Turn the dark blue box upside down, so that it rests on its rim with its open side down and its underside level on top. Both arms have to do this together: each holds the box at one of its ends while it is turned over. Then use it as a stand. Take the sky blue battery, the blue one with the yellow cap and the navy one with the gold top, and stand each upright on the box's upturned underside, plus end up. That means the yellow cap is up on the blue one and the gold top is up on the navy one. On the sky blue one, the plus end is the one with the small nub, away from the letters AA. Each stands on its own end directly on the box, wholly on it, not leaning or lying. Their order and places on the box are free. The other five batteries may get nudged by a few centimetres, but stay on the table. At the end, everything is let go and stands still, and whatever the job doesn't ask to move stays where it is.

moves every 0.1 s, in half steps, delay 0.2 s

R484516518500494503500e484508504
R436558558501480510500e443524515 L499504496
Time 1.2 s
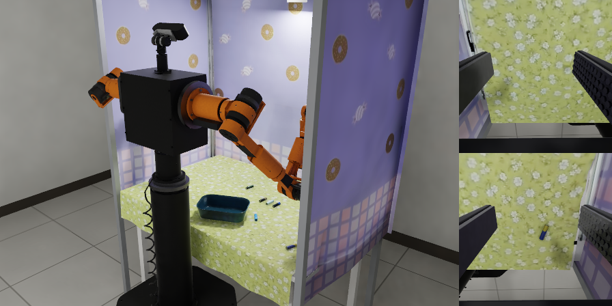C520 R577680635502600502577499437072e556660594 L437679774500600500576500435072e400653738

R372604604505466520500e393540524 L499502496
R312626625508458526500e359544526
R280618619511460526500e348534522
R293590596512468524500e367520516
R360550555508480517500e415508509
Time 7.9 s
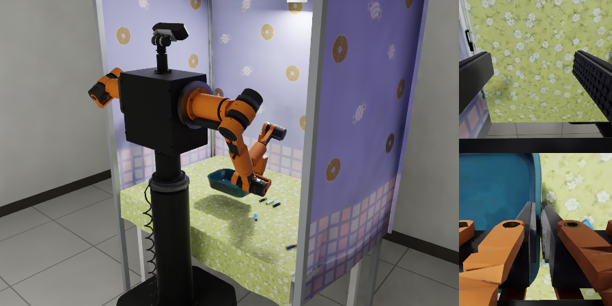C520 R525707693482597516575524439004e513662616 L437680773500600498575499434072e400653738

L528574446459524486500e490512487
L536580427453522479500e488516484
L541578412446518472500e486516483
L548570402440512463500e486516483
L558554398440506457500e486516480
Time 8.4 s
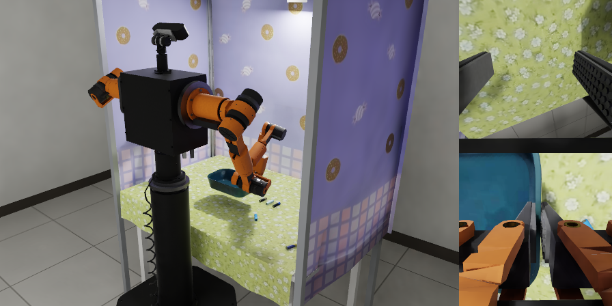C520 R525707693482597516575524439004e513662616 L445699759509592461558463427072e397656735

L565534403442496453500e486516480
L569514416444486449500e486516480
L570500437449476449500e486514480
L568490461455468455500e488514478
L560486479460466461500e489512483
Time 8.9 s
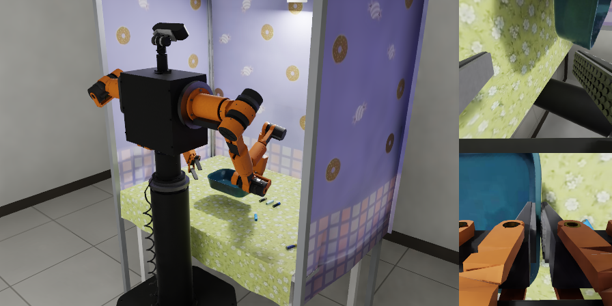C520 R525707693482597516575524439004e513662616 L462709734543547423528412462072e393660730

L551486496468464467500e491510484
L539490507474468475500e491510484
L527494511482476484500e495504491
L514496509490484493500e497504491
L506498503496494496500e499502496
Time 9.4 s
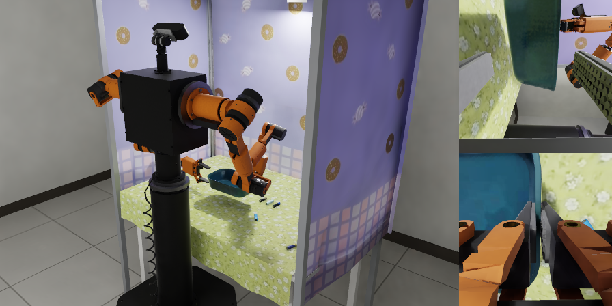C520 R525707693482597516575524439004e513662616 L475706730573506432503400495072e391663725

hold
hold
hold
hold
L506504492
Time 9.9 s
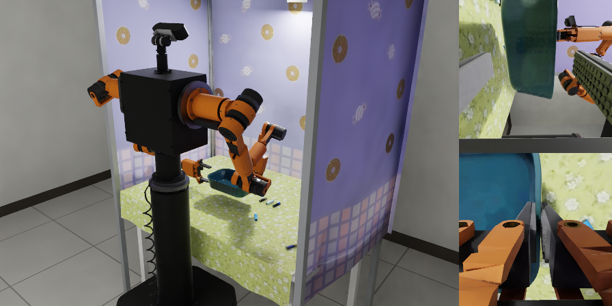C520 R525707693482597516575524439004e513662616 L477706731577500437499400500072e391663724

L513508485
L516508485
L513508488
L512504489
L512500489
L512500489
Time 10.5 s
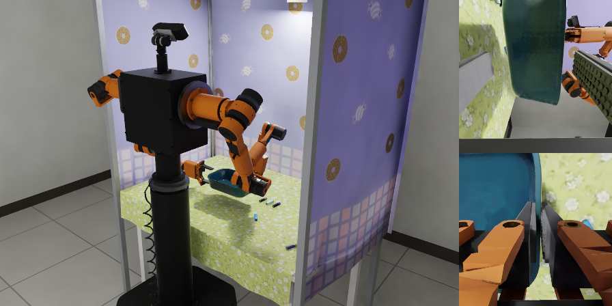C520 R525707693482597516575524439004e513662616 L480707729578499437499400500072e392663723

L510502490
L509502492
L509500492
L506500495
L506500495
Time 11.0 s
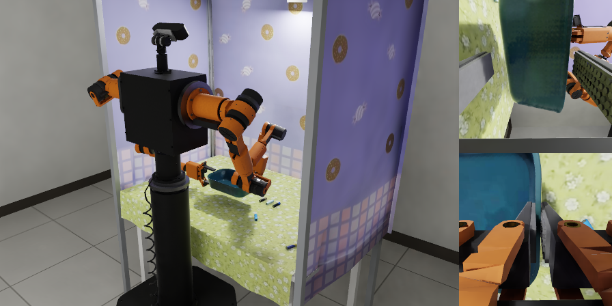C520 R525707693482597516575524439004e513662616 L483707727578499437499400500072e394664721

L506502495
L506502495
L504500496
L504500496
L504500496
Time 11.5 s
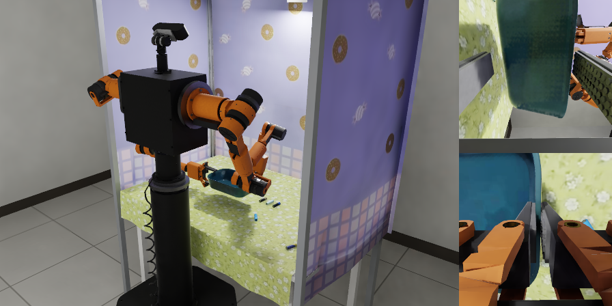C520 R525707693482597516575524439004e513662616 L485707725578499437499400500072e395664720

L504500496
L504500496
L503500497
L503502497
L503502497
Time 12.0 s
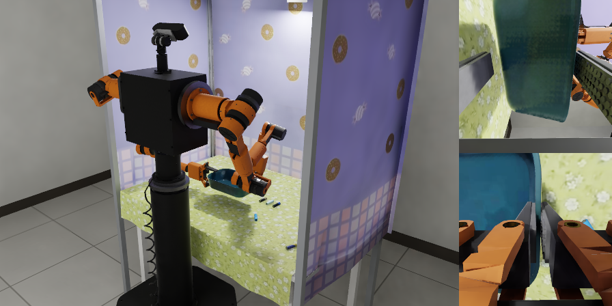C520 R525707693482597516575524439004e513662616 L486707724578499437499400500072e395664719

L503500497
L504500496
L504500496
L503500497
L503500497
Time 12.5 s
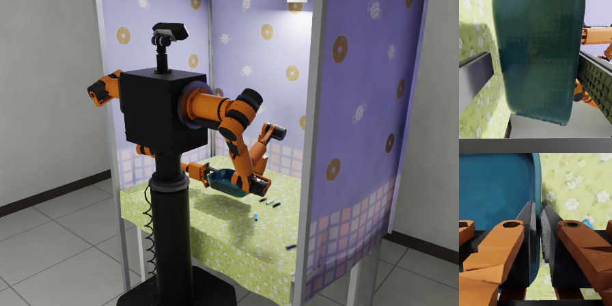C520 R525707693482597516575524439004e513662616 L487707723578499437499400500072e396665718

L503500497500500500485
L500500497500500500485
L499500499500500500489
hold
hold
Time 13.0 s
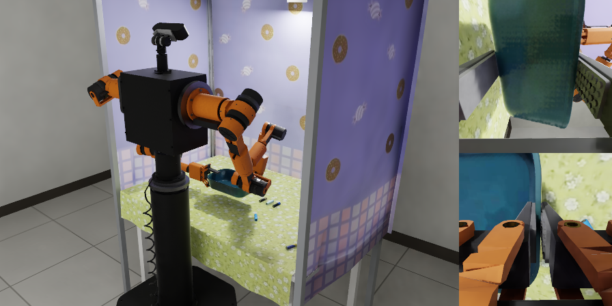C520 R525708693482597516575524439004e513662616 L488707723578499437499400500061e396665718

hold
L500500500499500501506
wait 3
R500500500500500500525
R500500500500500500525
R500502500500500500518
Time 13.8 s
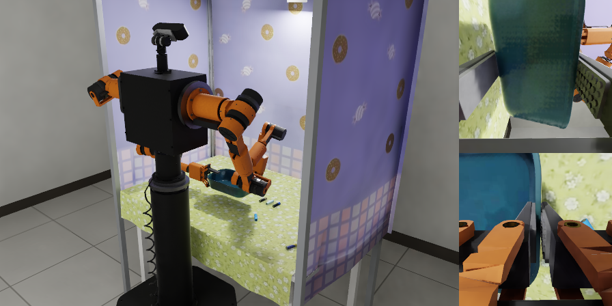C520 R525708692482597516575524439004e513662616 L487707723578500437499400500061e396665717

hold
hold
hold
hold
R499498501511500512527
R499498501522500526527
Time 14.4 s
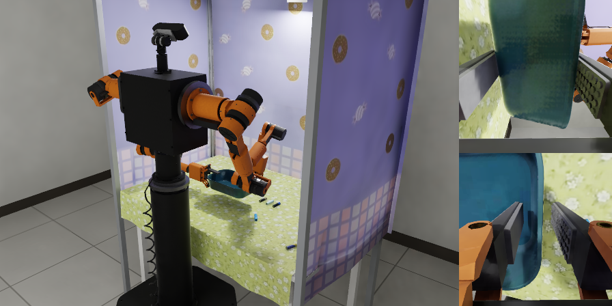C520 R525708693481597516575524439027e513662616 L487708723578500437500400500061e396665717

R500500500523500530536
R500500500523500530522e522520457
R499504501525502529513e523522454
R500506497523502528500
R499506499522500529500
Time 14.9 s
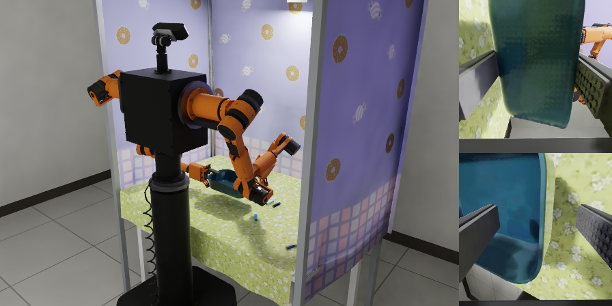C520 R523706694459584534566553448069e515666609 L487708723578500437500400500061e396665717

R500506500523500530500
R500506500523502530500
R500506500523502530500
R497504503523500530500
R496500504525500529500
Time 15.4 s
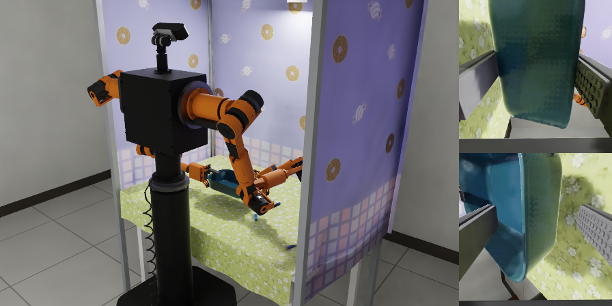C520 R523708694438560551548580463070e518669601 L487708723578500437500400500061e396665717

R496498504519502523500
R496498504512502519500
R494498505512500516500
R497498506511500514500
R498498504510500513500
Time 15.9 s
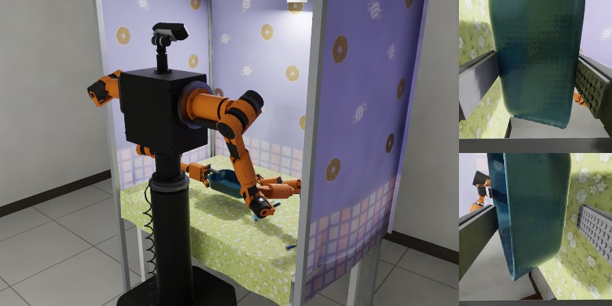C520 R521708695428536559529593478070e521669599 L487708723578500437500400500061e396665717

R497498503510500510500
R497498503508500509500
R497498503508500512500
R498498504508500512500
R500498503505502509500
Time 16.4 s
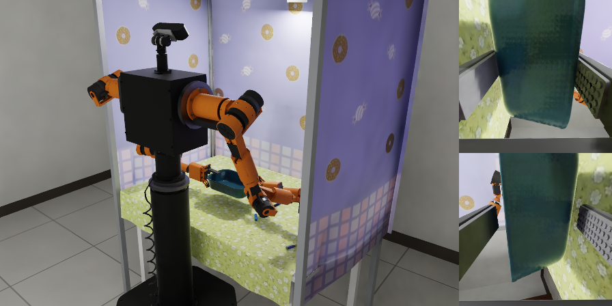C520 R520708696424521561517598488070e525668600 L487708723578500437500400500061e396665717

R499498501505502509500
R497498503508500509500
R497498503510500510500
R498498504508500512500
R498498504508500512500
